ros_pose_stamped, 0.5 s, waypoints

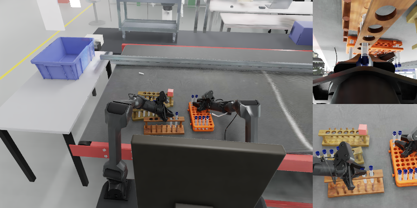R 546 -153 61, 67 67 -31, -70 71 1, 24. L 366 32 118, 20 -79 -58, 97 24 0, 14. Camera -548 135 927, 78 -2 -63, -2 -100 0
right_pose: {position: {x: 0.5464, y: -0.1532, z: 0.0605}, orientation: {x: -0.306, y: 0.749, z: 0.226, w: 0.543}}
right_gripper: {position: 0.0236}
left_pose: {position: {x: 0.3663, y: 0.0318, z: 0.1175}, orientation: {x: 0.547, y: 0.700, z: -0.281, w: 0.363}}
left_gripper: {position: 0.0140}

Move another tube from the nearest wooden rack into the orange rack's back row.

right_pose: {position: {x: 0.5222, y: -0.1799, z: 0.0942}, orientation: {x: -0.304, y: 0.751, z: 0.224, w: 0.542}}
right_gripper: {position: 0.0245}
left_pose: {position: {x: 0.3649, y: 0.0325, z: 0.1640}, orientation: {x: 0.545, y: 0.699, z: -0.284, w: 0.365}}
left_gripper: {position: 0.0090}
